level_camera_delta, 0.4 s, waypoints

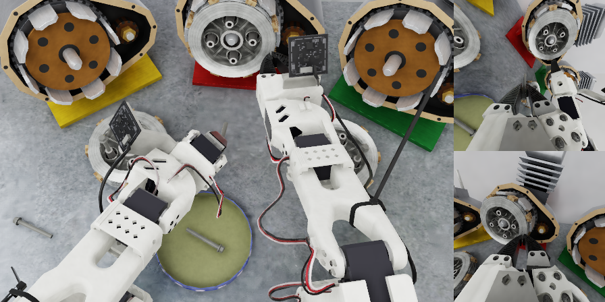R 76 438 332, -13 31 94, 99 1 14, 0. L 1 452 231, 42 53 74, 53 -80 28, 4. Camera 567, 1 91 42, 100 -1 0

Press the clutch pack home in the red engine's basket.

R499505513500500500500 L493522442506556562496
